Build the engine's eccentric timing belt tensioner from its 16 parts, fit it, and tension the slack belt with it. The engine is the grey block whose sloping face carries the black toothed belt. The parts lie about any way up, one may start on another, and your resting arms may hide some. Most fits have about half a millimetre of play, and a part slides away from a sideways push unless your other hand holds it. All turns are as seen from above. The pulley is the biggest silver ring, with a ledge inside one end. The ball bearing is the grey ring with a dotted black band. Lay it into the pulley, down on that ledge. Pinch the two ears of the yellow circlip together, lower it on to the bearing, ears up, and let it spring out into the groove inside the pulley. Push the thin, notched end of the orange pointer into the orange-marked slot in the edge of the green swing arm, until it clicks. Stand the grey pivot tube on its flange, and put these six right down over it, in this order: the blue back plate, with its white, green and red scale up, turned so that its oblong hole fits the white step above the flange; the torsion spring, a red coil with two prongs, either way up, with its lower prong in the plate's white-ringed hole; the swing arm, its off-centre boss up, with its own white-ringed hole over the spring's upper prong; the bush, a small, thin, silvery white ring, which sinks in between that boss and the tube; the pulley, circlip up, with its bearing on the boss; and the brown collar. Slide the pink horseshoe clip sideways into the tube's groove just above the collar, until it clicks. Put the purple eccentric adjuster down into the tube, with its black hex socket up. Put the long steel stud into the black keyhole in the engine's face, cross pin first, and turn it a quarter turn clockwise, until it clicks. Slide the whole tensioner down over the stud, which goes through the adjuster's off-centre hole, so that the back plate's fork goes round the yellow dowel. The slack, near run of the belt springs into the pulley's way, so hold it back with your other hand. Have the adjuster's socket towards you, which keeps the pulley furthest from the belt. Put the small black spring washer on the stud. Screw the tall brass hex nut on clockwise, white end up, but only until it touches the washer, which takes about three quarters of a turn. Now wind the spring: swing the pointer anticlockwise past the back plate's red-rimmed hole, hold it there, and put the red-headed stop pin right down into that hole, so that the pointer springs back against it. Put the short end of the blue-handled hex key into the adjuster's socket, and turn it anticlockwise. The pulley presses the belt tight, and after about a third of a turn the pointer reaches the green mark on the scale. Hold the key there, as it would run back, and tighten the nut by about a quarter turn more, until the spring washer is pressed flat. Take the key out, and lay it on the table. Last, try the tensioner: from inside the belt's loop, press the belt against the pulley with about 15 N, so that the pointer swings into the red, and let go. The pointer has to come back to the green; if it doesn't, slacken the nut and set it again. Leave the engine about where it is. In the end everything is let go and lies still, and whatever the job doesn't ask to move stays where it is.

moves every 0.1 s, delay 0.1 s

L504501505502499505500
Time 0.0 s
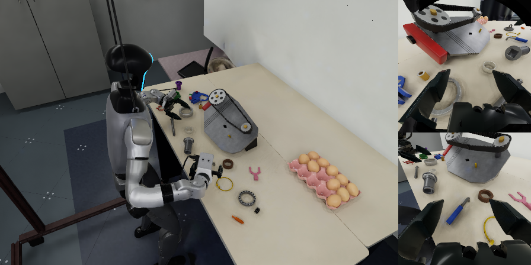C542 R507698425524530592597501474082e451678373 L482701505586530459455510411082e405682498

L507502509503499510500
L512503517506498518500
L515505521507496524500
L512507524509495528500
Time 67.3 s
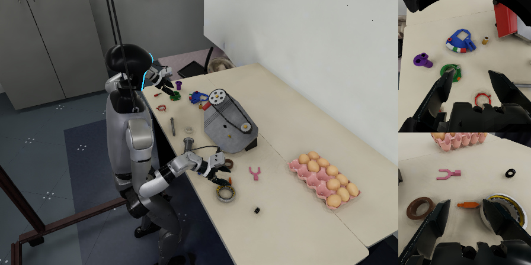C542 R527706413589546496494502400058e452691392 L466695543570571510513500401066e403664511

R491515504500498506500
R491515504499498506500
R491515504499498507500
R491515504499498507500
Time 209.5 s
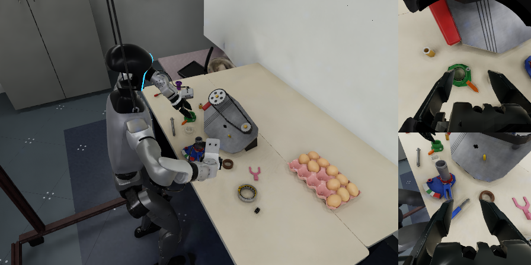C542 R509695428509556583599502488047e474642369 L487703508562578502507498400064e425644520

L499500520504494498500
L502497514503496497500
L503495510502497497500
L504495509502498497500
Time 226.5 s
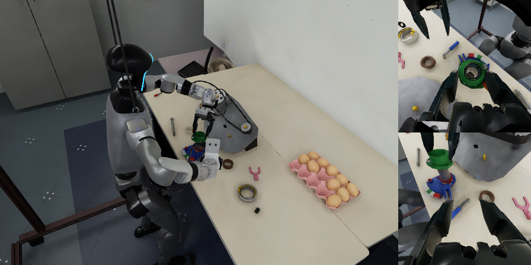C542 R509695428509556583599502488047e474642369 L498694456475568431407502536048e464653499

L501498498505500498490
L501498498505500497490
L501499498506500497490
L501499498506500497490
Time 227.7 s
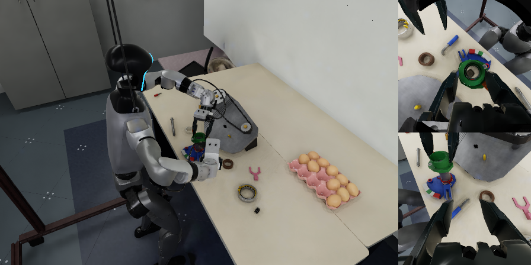C542 R509695428509556583599502488047e474642369 L498696456478577440407502537048e465649500

L501496498
L501496498
L502496498
L502496498
L502496498
L501496498
L501496498
L502496498
L502496498
L502496498
L501502498
L501507498
L502511499
L502512500
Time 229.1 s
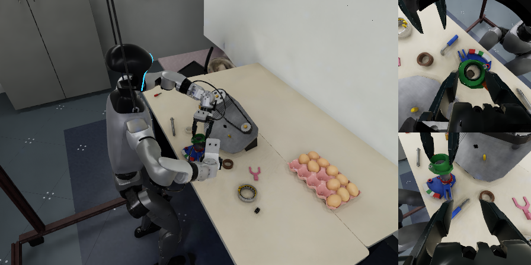C542 R509695428509556583599502488047e474642369 L498698456478576439407502537048e465651499

L502509499
L502506499
L503505499
L502504499
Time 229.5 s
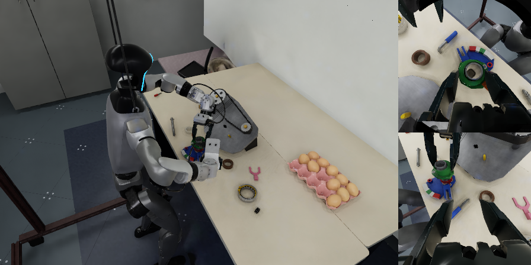C542 R509695428509556583599502488047e474642369 L498701456478576439407502537048e465653499

L502502500
hold
L502499500
L502498499
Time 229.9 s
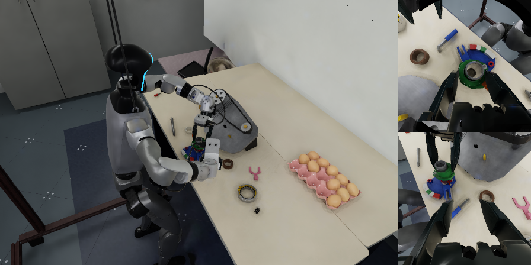C542 R509695428509556583599502488047e474642369 L498702456478576439407502537048e465653498

L502498499
L501498499
L501498499
L501498499
L502498500
L502498500
L502498500
L501498499
L501498499
L501498499
L502498499
L501499499501501499490
L500499498502503499490
L501500499502504499490
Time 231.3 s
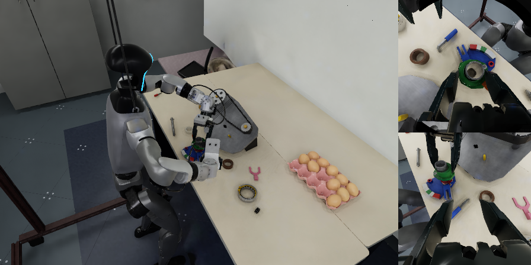C542 R509695428509556583599502488047e474642369 L498703456478577440407502537048e465653498

L501500499501504499490
L501500500500504499490
L501500500500504499490
L501501499500504500490
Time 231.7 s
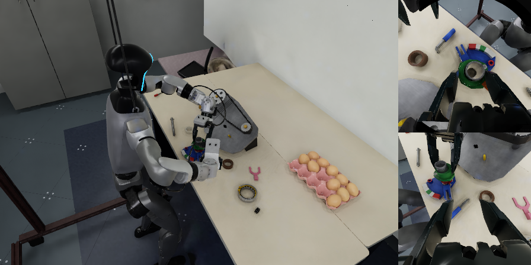C542 R509695428509556583599502488047e474642369 L498703456476578442409502542048e466654496

L501501500500504500490
L501501500
L501501500
L501501499
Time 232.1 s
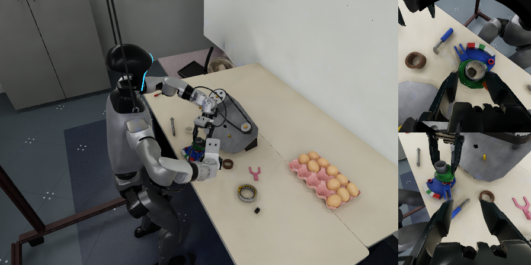C542 R509695428509556583599502488047e474642369 L498704456473578443411502545048e467655495

L501501499
L501501499500499499490
L501500499500497499490
L501500500500496500490
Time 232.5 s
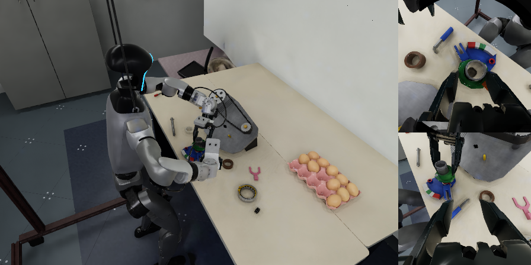C542 R509695428509556583599502488047e474642369 L498705456474578443410503544048e467655495

L500499500500496500490
L500499500500496500490
L500499500499496500490
L501499499499496500490
